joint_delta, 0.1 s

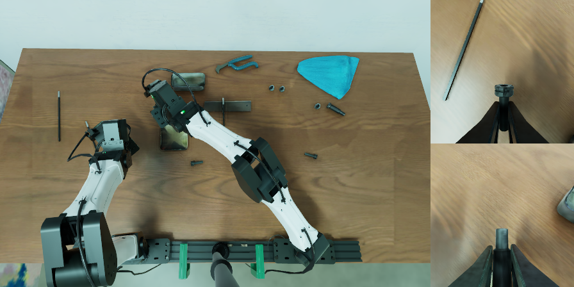R joints 46 143 120 -25 2 6, 457 206 78, 49 46 -74, 64 -76 -4, 17. L joints 5 83 40 -18 -16 -33, 315 333 77, 44 34 -83, 68 -73 6, 9. Camera 33 34 909, 34 -2 -94, 0 -100 2

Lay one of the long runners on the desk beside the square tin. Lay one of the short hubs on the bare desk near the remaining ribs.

R515540575486481457483 L529519505516486483491
